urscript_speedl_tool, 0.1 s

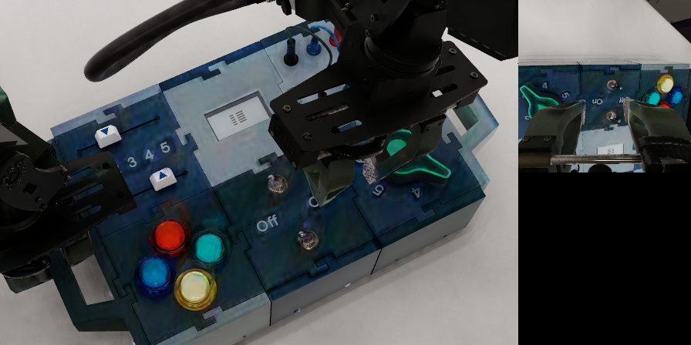R 67 577 248, -16 96 -23, -86 -25 -44, 40. L -165 668 211, 0 100 0, -89 0 -45, 15. Camera 742, 0 92 40, 100 0 0

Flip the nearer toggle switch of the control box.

speedl(in_tool([-0.006, 0.003, 0.020, 0.00, 0.00, 0.00]), a=5) # right
rq_move(100) # right
speedl(in_tool([-0.003, -0.025, -0.098, -0.29, 0.03, 0.02]), a=5) # left
rq_move(255) # left
